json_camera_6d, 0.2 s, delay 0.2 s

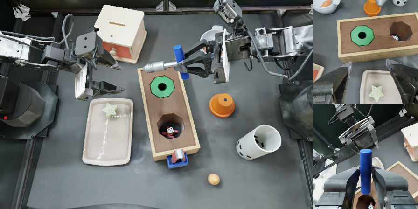R 49 -91 492, -92 8 38, 24 -65 72, 17. L -101 -69 584, 78 17 60, 9 92 -38, 57. Camera 696, -4 -37 -93
{"right": {"position": [0.049, -0.091, 0.492], "rotation": [-0.307, -0.756, -0.578, 0.239, -0.649, 0.722], "gripper": 0.017}, "left": {"position": [-0.101, -0.069, 0.584], "rotation": [0.618, -0.352, -0.703, 0.090, 0.920, -0.381], "gripper": 0.057}}

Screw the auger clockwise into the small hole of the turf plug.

{"right": {"position": [0.037, -0.104, 0.484], "rotation": [-0.511, -0.764, -0.394, 0.430, -0.624, 0.653], "gripper": 0.000}, "left": {"position": [-0.101, -0.070, 0.586], "rotation": [0.627, -0.348, -0.697, 0.094, 0.922, -0.375], "gripper": 0.058}}
